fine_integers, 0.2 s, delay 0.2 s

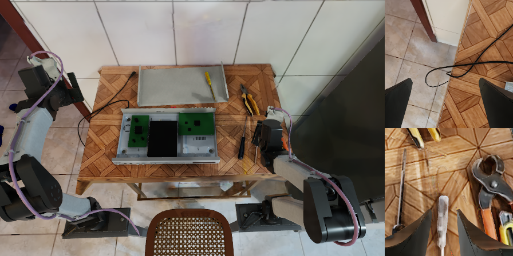R 313 -327 42, 80 -22 -56, -26 -97 0, 33. L 420 428 191, 78 21 -59, 26 -96 1, 87. Camera -85 -13 856, 47 -3 -88, -3 -100 1
31270,-32709,4220,26475,-3490,14011,3300,41968,42768,19085,-26773,-3626,-13620,8700

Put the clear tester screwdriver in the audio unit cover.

30942,-32490,1303,26722,-3484,13525,3394,41975,42777,19114,-26764,-3616,-13630,8699
